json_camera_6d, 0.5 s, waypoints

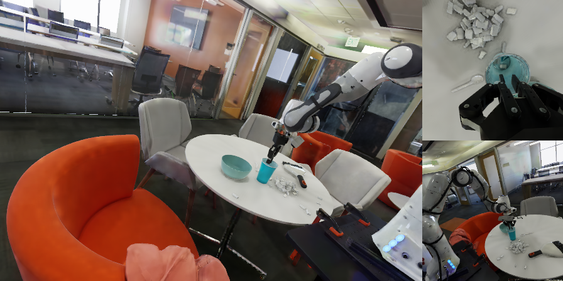R 312 110 1173, -30 88 38, -54 17 -82, 21. Camera 558, 30 -88 -37
{"arm": {"position": [0.312, 0.110, 1.173], "rotation": [0.785, 0.452, -0.424, -0.544, 0.173, -0.821], "gripper": 0.021}}

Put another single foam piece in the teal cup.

{"arm": {"position": [0.214, 0.124, 1.037], "rotation": [0.812, 0.428, -0.395, -0.505, 0.178, -0.845], "gripper": 0.022}}
